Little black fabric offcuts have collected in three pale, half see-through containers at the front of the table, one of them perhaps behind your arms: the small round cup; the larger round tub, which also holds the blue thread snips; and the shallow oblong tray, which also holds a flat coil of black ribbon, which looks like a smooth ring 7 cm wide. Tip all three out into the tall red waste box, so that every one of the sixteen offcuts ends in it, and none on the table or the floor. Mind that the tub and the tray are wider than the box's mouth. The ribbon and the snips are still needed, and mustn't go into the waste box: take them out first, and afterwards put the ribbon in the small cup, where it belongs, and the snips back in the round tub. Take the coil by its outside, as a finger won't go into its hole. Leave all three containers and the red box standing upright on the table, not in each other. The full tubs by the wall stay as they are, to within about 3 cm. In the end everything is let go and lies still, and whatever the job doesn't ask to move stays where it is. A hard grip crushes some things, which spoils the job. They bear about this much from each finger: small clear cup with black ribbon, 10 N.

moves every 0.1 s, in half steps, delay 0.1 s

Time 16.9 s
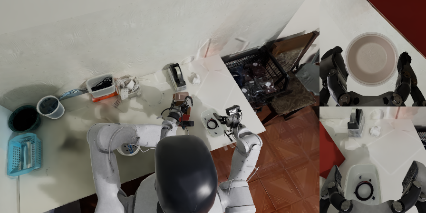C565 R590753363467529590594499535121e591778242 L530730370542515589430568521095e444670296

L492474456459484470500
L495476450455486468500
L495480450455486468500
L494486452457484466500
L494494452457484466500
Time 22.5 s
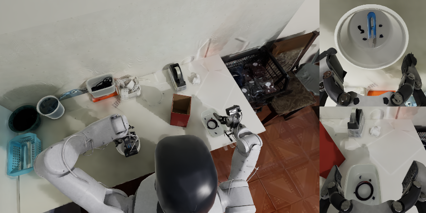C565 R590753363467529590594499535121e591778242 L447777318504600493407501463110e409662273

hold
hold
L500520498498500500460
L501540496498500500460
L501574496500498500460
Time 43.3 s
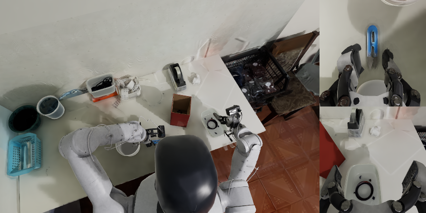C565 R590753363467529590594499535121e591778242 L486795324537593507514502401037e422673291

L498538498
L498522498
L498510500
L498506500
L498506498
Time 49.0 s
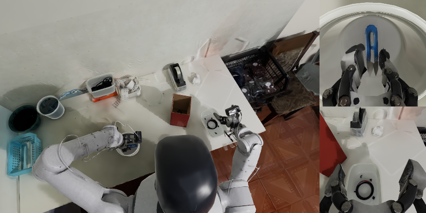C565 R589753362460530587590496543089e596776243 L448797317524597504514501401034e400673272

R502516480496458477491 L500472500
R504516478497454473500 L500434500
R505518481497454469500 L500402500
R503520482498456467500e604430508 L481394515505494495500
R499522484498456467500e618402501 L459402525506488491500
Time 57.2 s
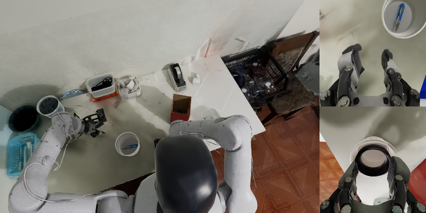C565 R517788318493600498481500598059e564661297 L416755331542588520542501409035e390669245

R500498502500500498508
R500496500498500500505
R500494500
R514464502502506502500
R528436503502512502500
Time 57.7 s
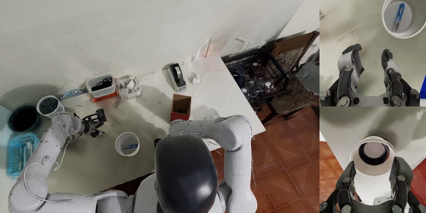C565 R518785318493600498483501599068e569659295 L416755331542588520542501409035e390669245

R574444505502530511500
R612468508503548519500
R639484508500556520500e660492457
R636486512500556520500e662508445
R630488521500558520500
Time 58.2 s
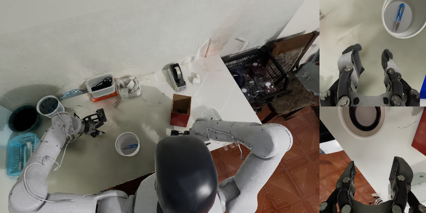C565 R544777321479598505521499598068e595654284 L416755331542588520542501409035e390669245

R625490528502556521500
R623494542502556521500
R623498550502558521500e604546431
R621500564502558521500e591554443
R616504569502558523500
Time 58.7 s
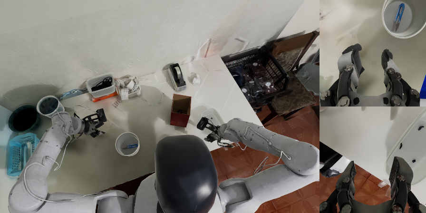C565 R575776332468592520565506576068e621662270 L416755331542588520542501409035e390669245

R616506579502558521500
R613510583502556521500
R591510571503546517500e538552491
R572510553500536512500e532548493
R536504527499518506500
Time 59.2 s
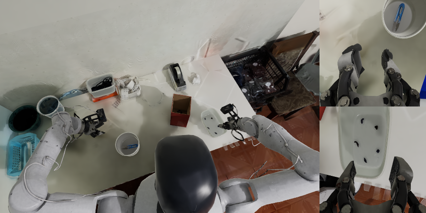C565 R599778349466587536589518542068e632672265 L416755331542588520542501409035e390669245

R512500510
hold
hold
hold
R500516502500500500474
R497530506500500500474
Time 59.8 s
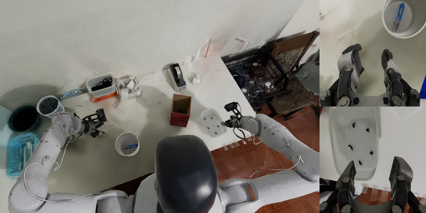C565 R601779351466586537590518540059e634676266 L416755331542588520542501409035e390669245

R495552507500500500484
R492566511
R495554505
R496532501e508528510
R497510504e506516499
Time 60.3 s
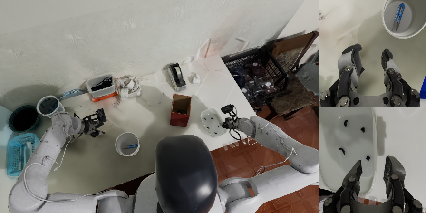C565 R600790352467586538590517540043e635682271 L416755331542588520542501409035e390669245

R498502500
R502500500
hold
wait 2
R502500500500500500460
R500500500500500500460
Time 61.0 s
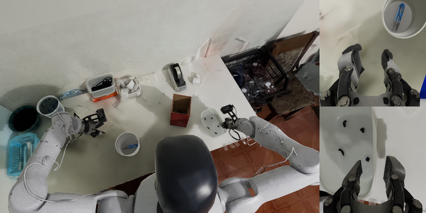C565 R600791352466586538590518540029e636683270 L416755331542588520542501409035e390669245

R500500500500500500471
R500500500500500500491
hold
hold
hold
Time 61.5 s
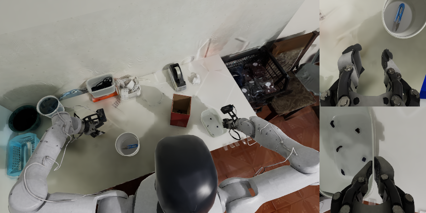C565 R600791352466586538590518540002e636683270 L416755331542588520542501409035e390669245

R498480500
R498460500
R497448504
R500446502
R500466502
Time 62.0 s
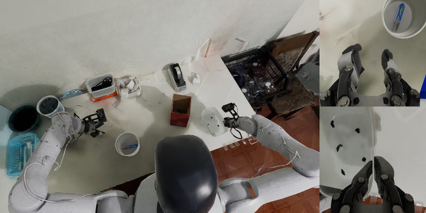C565 R600782352466587537590518540002e635680268 L416755331542588520542501409035e390669245

R500486502e504502491
Re505508495
hold
R498498502
hold
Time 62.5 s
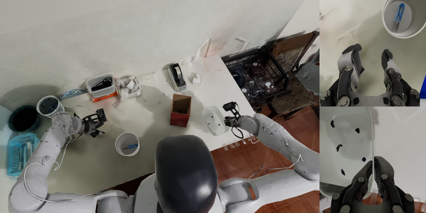C565 R600781352466586538590518540002e635678265 L416755331542588520542501409035e390669245

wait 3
R486474498497504504498
R474448495495506505499
R458410497493508507499
R448386493488512508499
R440372495490512508499e489466470
R442374496490510508499e491474472
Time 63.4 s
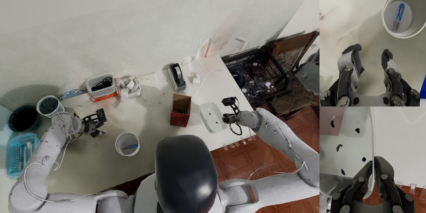C565 R589760350465588532592527528002e632670261 L416755331542588520542501409035e390669245

R434374494490510512499
R436378497490514510498
R422398492486516512498
R409414488481520515499
R391436483476522518498e472480530
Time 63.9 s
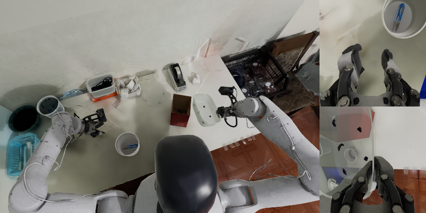C565 R570733346458587525591541509002e626662260 L416755331542588520542501409035e390669245

R381448483474524520499e473484538
R372466479472524521499
R369478481472526519499
R370488479470526519499
R368490479470526521499
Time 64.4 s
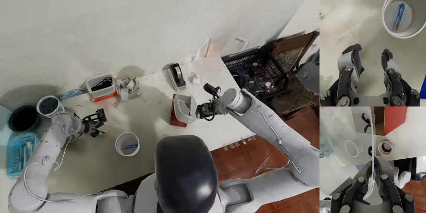C565 R537724341446583515579555475002e618657268 L416755331542588520542501409035e390669245

R395494483477522516499e461488538
R421498486482516511499
R461500493491508506499
R488500500
hold
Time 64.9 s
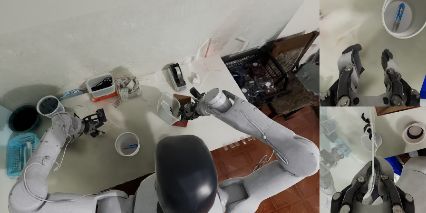C565 R521723337440580510570558458002e611656275 L416755331542588520542501409035e390669245

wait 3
R503498505496500509499
R507498505491500519499
R517500509482502531499
R522500512477502541499
R528506515474502542499
